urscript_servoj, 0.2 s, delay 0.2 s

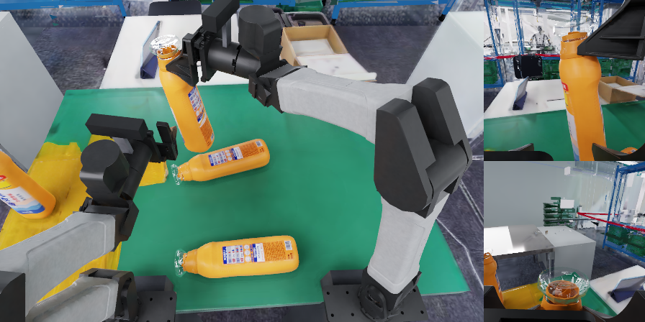R joints 34 109 85 24 -31 0, 428 141 371, 43 90 0, 90 -43 0, 50. L joints -7 62 13 50 4 -1, 341 196 258, 98 -19 2, -19 -98 2, 74. Camera -92 30 736, 58 -3 -81, -3 -100 1
servoj([0.5924, 1.9007, 1.4781, 0.4154, -0.5383, -0.0060]) # right
rq_move(84) # right
servoj([-0.1220, 1.0743, 0.2208, 0.8702, 0.0639, -0.0176]) # left
rq_move(1) # left

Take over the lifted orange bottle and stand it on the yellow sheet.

servoj([0.5441, 1.8578, 1.3388, 0.6290, -0.5957, 0.0832]) # right
rq_move(224) # right
servoj([-0.2530, 1.1398, 0.1703, 0.9610, 0.0607, 0.0111]) # left
rq_move(0) # left
